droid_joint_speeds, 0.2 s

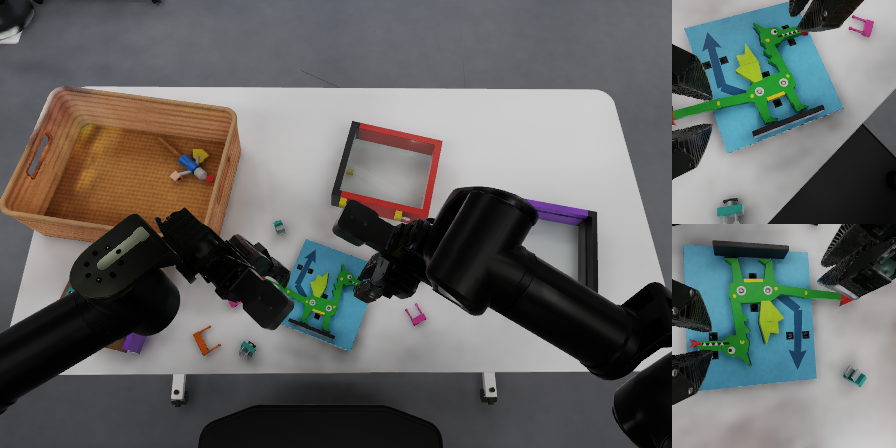R joints -44 -36 56 -118 -35 84 22, 379 -64 57, 9 33 -94, 92 -39 -5, 18. L joints -32 45 -55 -117 -31 13 -76, 360 86 62, 2 -30 -95, -74 63 -22, 24. Camera 146 -6 872, 39 -1 -92, 2 -100 2

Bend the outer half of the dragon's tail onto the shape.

[0.31, 0.16, -0.63, 0.36, -0.25, 0.11, -0.05, 1.00, -0.22, -0.36, -0.23, 0.03, -0.49, 0.83, -0.62, 0.75]
